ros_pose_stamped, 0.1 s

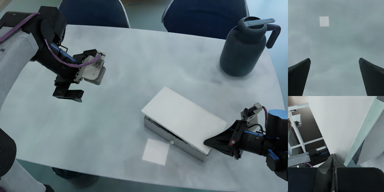R 222 -141 96, 42 82 -40, -21 -34 -92, 0. L 318 228 215, 6 -51 -86, -96 21 -19, 85. Camera -75 15 766, 55 6 -83, 7 -100 -3
right_pose: {position: {x: 0.2221, y: -0.1406, z: 0.0956}, orientation: {x: -0.810, y: 0.206, z: -0.120, w: 0.535}}
right_gripper: {position: 0.0000}
left_pose: {position: {x: 0.3179, y: 0.2281, z: 0.2149}, orientation: {x: 0.586, y: -0.765, z: 0.229, w: 0.139}}
left_gripper: {position: 0.0848}

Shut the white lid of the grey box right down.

right_pose: {position: {x: 0.2248, y: -0.1421, z: 0.0828}, orientation: {x: -0.814, y: 0.216, z: -0.132, w: 0.523}}
left_pose: {position: {x: 0.3181, y: 0.2281, z: 0.2150}, orientation: {x: 0.585, y: -0.765, z: 0.229, w: 0.138}}
